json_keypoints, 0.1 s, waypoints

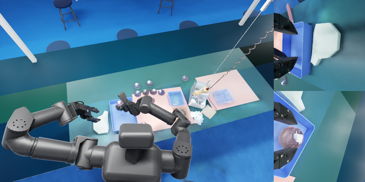R 450 143 106, 44 51 -74, 75 -67 -1, 63. L 306 286 164, 17 -47 -86, 94 34 0, 61. Camera -90 -11 1272, 50 2 -87, 8 -100 2
{"right": {"points": [396.9, 82.1, 194.2, 419.4, 171.1, 106.5, 481.1, 115.9, 105.4]}, "left": {"points": [285.3, 342.1, 267.9, 344.0, 299.6, 164.0, 267.8, 271.6, 164.1]}}

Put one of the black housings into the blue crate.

{"right": {"points": [400.6, 115.3, 184.5, 425.9, 200.7, 96.3, 481.1, 153.7, 96.4]}, "left": {"points": [285.0, 344.2, 267.1, 343.4, 299.7, 164.0, 268.2, 272.3, 164.4]}}
